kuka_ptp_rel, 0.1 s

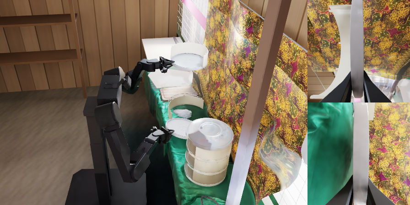R joints -18 15 62 -99 63 15 22, 491 94 85, 74 63 -21, 16 14 98, 17. L joints 19 -47 29 132 -7 -63 -47, 503 409 448, 97 24 0, 0 0 -100, 17. Torso joints 80. Base. Camera 337 -1465 1397, 1 83 -56, 100 -2 0

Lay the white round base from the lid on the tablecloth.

R: PTP_REL {A1 0.09, A2 0.00, A3 0.12, A4 0.54, A5 0.22, A6 -0.67, A7 -0.19}
R: GRIP(0.0)
L: GRIP(0.0)
